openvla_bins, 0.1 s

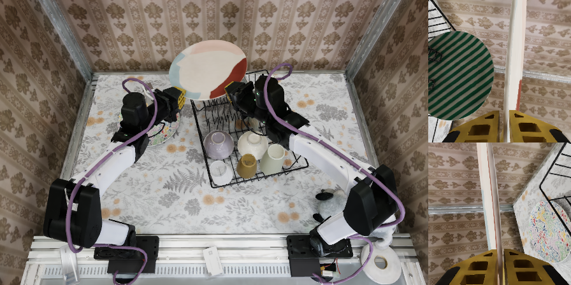R 42 -158 868, -59 -50 63, 28 61 74, 2. L -97 -152 893, 65 -60 47, -3 -63 -77, 3. Camera 992, 0 -49 -87

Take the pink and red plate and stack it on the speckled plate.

128 128 127 129 128 128 111 128 129 131 127 126 129 1
